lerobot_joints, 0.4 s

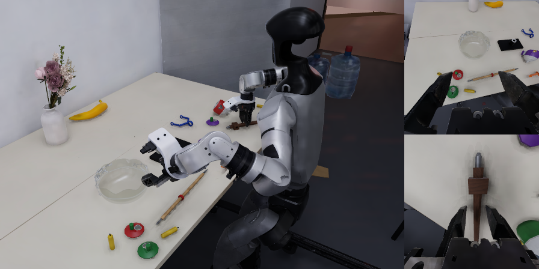R joints -46 -62 48 -7 9 75 61, 247 -236 21, -1 2 -100, 79 -62 -2, 35. L joints 32 63 69 -14 -41 63 -58, 194 365 192, 75 -18 -64, -18 -98 6, 86. Camera -264 889 718, 46 -72 -52, -84 -54 0
{"right_j1.pos": -45.7, "right_j2.pos": -62.0, "right_j3.pos": 48.1, "right_j4.pos": -7.0, "right_j5.pos": 9.4, "right_j6.pos": 74.9, "right_j7.pos": 60.6, "right_grip.pos": 41, "left_j1.pos": 32.2, "left_j2.pos": 63.4, "left_j3.pos": 69.2, "left_j4.pos": -13.8, "left_j5.pos": -40.5, "left_j6.pos": 63.1, "left_j7.pos": -58.4, "left_grip.pos": 100}

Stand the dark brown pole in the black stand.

{"right_j1.pos": -45.5, "right_j2.pos": -60.6, "right_j3.pos": 48.2, "right_j4.pos": -5.6, "right_j5.pos": 8.8, "right_j6.pos": 73.8, "right_j7.pos": 59.5, "right_grip.pos": 40, "left_j1.pos": 32.2, "left_j2.pos": 63.4, "left_j3.pos": 69.2, "left_j4.pos": -13.8, "left_j5.pos": -40.5, "left_j6.pos": 63.1, "left_j7.pos": -58.4, "left_grip.pos": 100}
